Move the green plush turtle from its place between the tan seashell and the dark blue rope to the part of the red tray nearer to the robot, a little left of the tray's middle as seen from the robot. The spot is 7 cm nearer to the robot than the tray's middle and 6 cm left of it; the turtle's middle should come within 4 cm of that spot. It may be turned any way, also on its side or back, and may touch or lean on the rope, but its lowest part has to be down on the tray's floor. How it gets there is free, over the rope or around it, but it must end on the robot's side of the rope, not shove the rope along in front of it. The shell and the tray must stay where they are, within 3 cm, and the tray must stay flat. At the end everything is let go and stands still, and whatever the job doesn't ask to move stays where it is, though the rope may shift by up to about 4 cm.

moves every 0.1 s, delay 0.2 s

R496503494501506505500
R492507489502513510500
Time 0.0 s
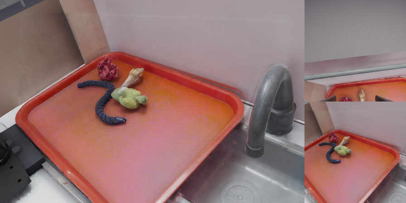C540 R471531379559562552565501424074

R487512481503519514500
R486514476504522516500
R486517472504524516500
R486522471504525517500
R487530471503525518500
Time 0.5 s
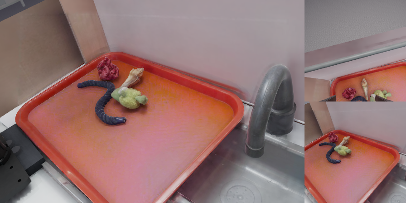C540 R466534374557569545553510416074

R487538471502525520500
R489542473502524521500
R490543476502523521500
R493543480503522521500
R495545484503522522500
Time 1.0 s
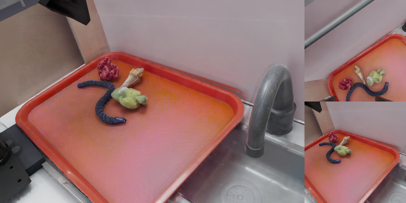C540 R464542363555578530522521405074

R499548488503522523500
R502548491503522523500
R505545495504521521500
R505540497504520519500
R502534499503516516500
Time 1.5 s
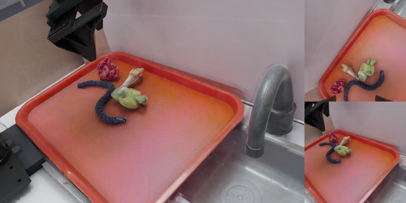C540 R466555357544588519489526404074

R499530499503515516500
R498527499503514515500
R499524499502514514500
R499520500502512512500
R499515501502509509500
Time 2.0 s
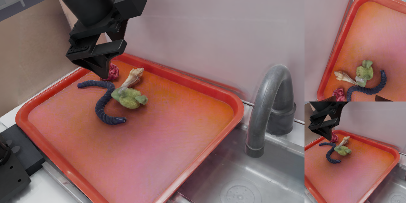C540 R469565356532594515467525409074

R500512500502509508500
R501512501502511509500
R503512501502512510500
R504512501502513511500
R502508500502510508500
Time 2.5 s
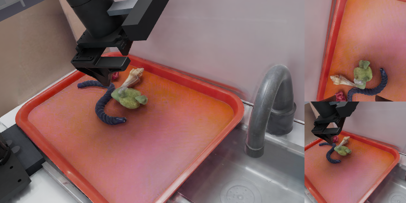C540 R470569356525596513456523413074

R499506500502507506500
R497504500501505505500
R497504499501503505500
R497504499501503504500
R497504499500503504500
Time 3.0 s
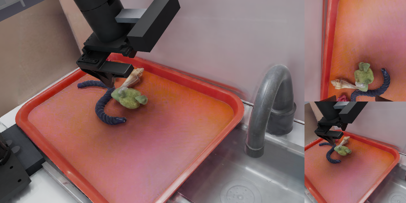C540 R471570357521597512448522418074

R497504499500502503500
R498503499
R499502499
R498502500
R498501500
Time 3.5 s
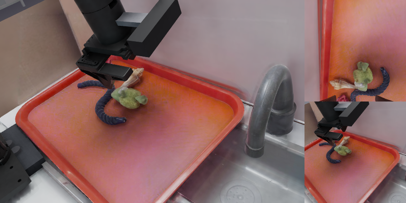C540 R471571357519597512445521419074

hold
hold
R499501500
R498501500
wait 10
R503510496498504503500
R506519492497509506500
R506518493497508505500
R507519493496510504500
R508517494496510503500
R508520493495510504500
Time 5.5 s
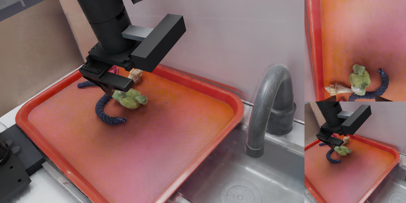C540 R470575356513599510440516422074

R506515493496508503500
R506513494497506501500
R506511495498504499500
R505513495498503499500
R504513495
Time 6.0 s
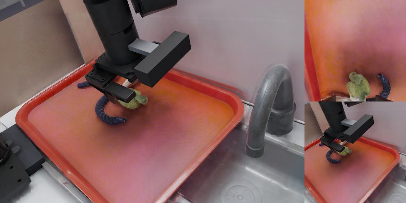C540 R471581356510599507433511426074

R504512495
R504512495
R504510495
R504508495
R505505495
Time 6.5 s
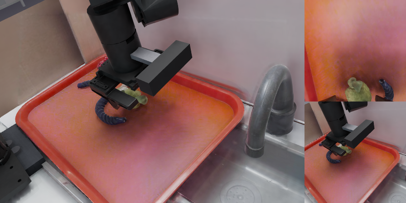C540 R471584355510599506433511427074

R505504495
R505504495
R505504496
R503503496
R502501498
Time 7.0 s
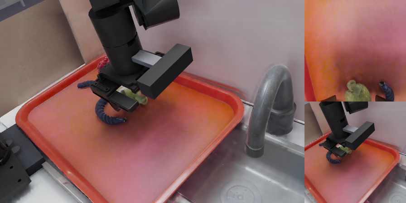C540 R472585355510599506432511427074

hold
hold
hold
R501500500500500500460
R500500500500500500460
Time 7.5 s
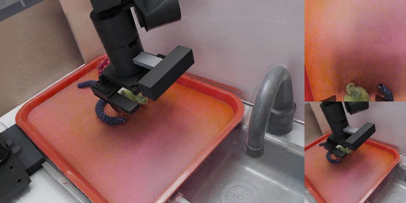C540 R472586354510599504432510428074

R501500500500499500460
R501499500500500500473
R501499500500499500477
R501499500500499500477
R501499501500499500477
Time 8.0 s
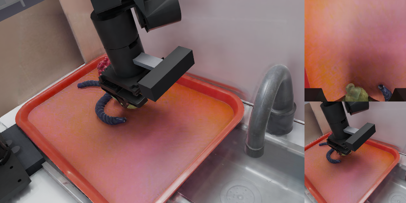C540 R472586354510599504431510428036

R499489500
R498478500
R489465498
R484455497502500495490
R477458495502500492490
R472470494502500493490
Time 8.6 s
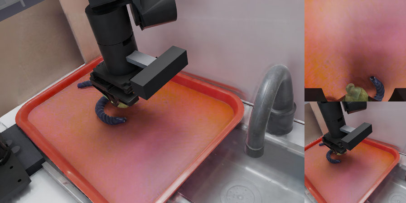C540 R467582353504600503431505428036

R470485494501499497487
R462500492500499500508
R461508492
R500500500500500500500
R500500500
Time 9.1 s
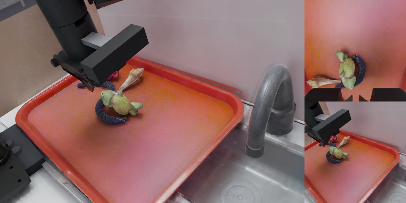C540 R456573350510599504431510428011

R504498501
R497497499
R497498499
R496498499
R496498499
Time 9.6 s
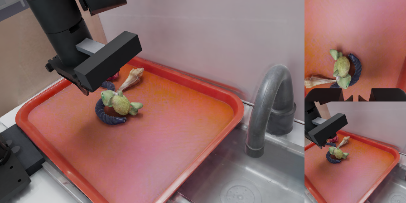C540 R455574350509600504431509428010

R500493499499499500540
R504488499498499502540
R512487499497499502540
R524487501497498500527
R527492500497498500513
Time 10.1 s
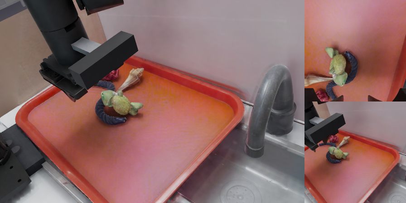C540 R453573349506600503431506428053

R526496499497498501500
R524500498496498502500
R524502499496497502500
R521507499496497502500
R517510499497497502500
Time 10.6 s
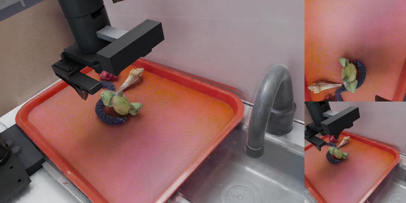C540 R462572349504600499432502427074

R512514499498498501500
R511514500
R508513500
R502512500
R498513499499499503500
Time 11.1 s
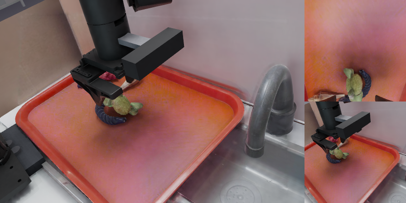C540 R467576349503600496433499426074

R497513499499499503500
R498514499
R497513499
R497513499
R498512499
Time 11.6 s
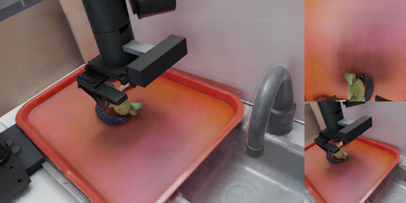C540 R468580349503600496433499426074

R498510499
R498508499
R498506499
R498505500
R498505500
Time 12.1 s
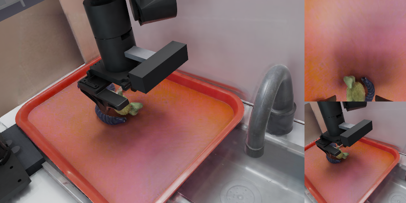C540 R468582349503600496433499426074

R498505499
R498505500
R499503500
hold
hold
hold
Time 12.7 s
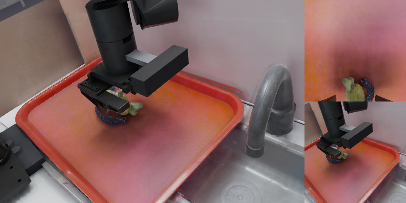C540 R467583348501600495433497426074

hold
R500500500500500499460
R500500500500500499460
R499499500500500500460
R499499500500500500474
R500499501500500500486
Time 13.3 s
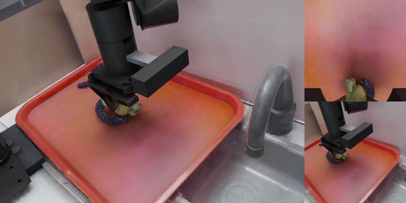C540 R467583348501600495433497425032

R500499500500500500487
R500499500500500500487
R500499501500500500487
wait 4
R499490500
R498481500
R493468500
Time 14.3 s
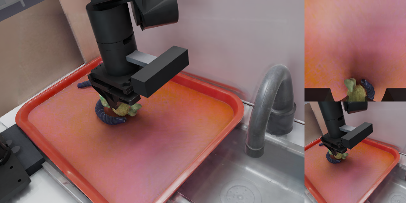C540 R467583348501600495433497425025

R493457502501500494490
R485461503502500492490
R478471504502500492490
R481484503501500495490
R472500501
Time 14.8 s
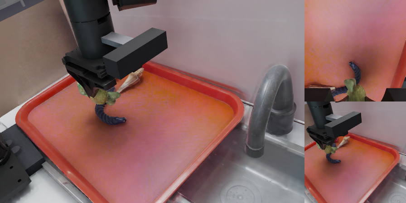C540 R459572347500600495434496425025

R469511501
R472511501
R482513502
R489516502501502498490
R489517502
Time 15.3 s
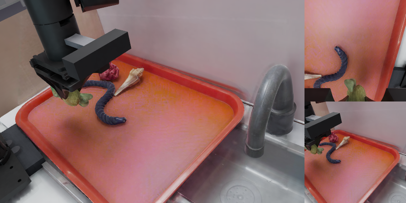C540 R447572347500600494435496424025

R491513502
R495510503
R498509503
R498509503
R498509502
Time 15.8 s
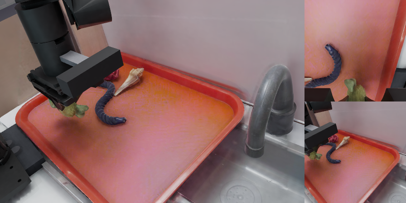C540 R443578347500600494434495425025

R498508502
R499508502
R499509502
R499506502
R499504502
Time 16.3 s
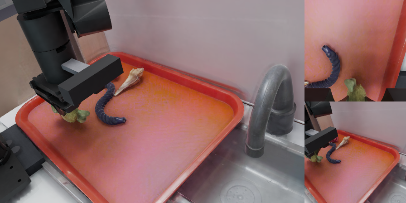C540 R443582347501600494434496425025

R499503502
R500502502
R499502502
R500502502
R499502502
R499501502
hold
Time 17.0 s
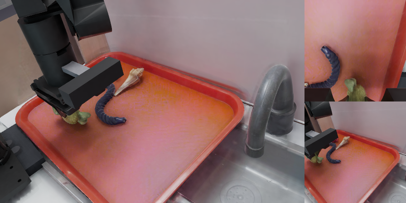C540 R443583347501600494434497425025

hold
hold
hold
R500501500500500500540
R500501500500500500540
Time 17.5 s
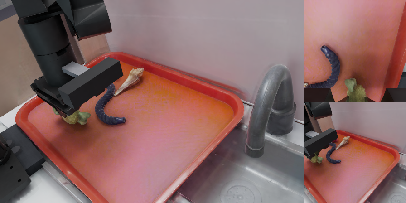C540 R443583347501600494434497425024

R500500500500500500532
R500500500500500500510
hold
hold
hold
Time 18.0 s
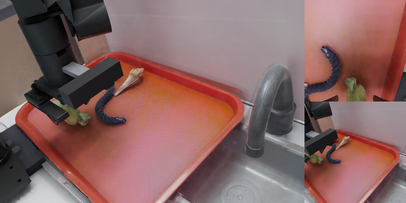C540 R443583347502600494434497425066

hold
R500490500
R500480500
R502463501
R511449504502500495500
R515444505503500493508
R514447505503500493508
R511464503502500494505
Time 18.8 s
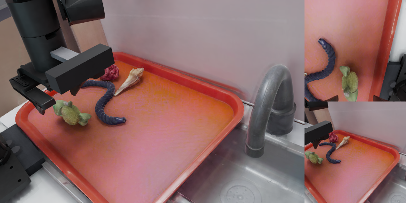C540 R440573346496600493434492425067

R509479503502500494500
R505489502502500496500
R504490501501500497500
R504490501501500497500
R504490501501500497500
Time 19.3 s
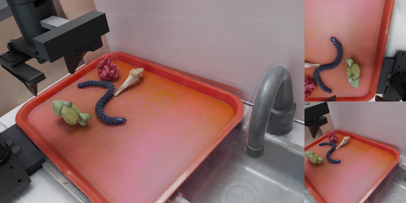C540 R442564347499600494434495425074

R505492502501500496500
R503495501
R501498500
hold
hold
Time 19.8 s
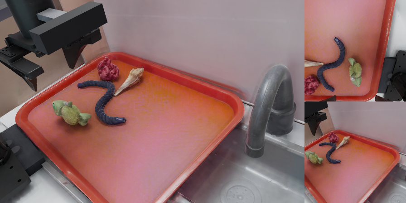C540 R443562348502600495434497425074

hold
hold
hold
hold
hold
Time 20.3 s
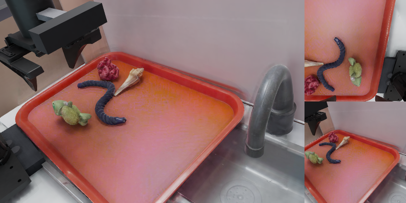C540 R443562348502600495434497425074

hold
hold
hold
hold
hold
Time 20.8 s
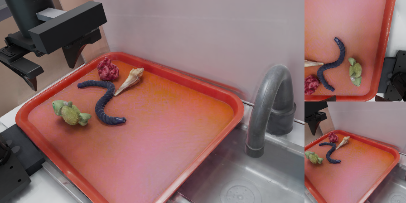C540 R443562348502600495433497425074

hold
hold
hold
hold
hold
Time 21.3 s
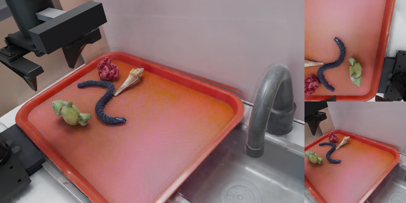C540 R443562348502600495434498425074

done
